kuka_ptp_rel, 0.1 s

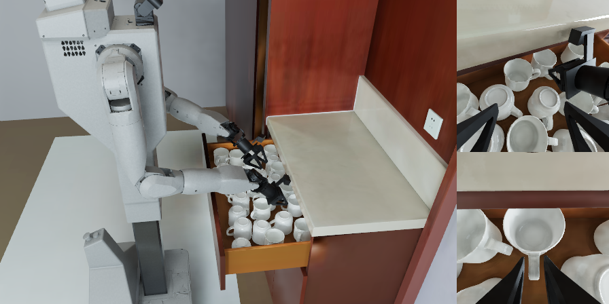R joints -4 -5 15 75 -17 -29 -15, 630 -139 77, 72 1 -69, 0 -100 -1, 24. L joints 9 29 -42 -94 42 25 -6, 556 13 184, 64 -53 -55, -51 -84 20, 80. Torso joints -42. Base. Camera 197 -1549 1342, 10 82 -56, 99 -13 0

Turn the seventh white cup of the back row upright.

R: PTP_REL {A1 0.83, A2 0.00, A3 0.00, A4 2.16, A5 0.00, A6 -0.83, A7 -0.25}
R: GRIP(25.9)
L: GRIP(81.3)
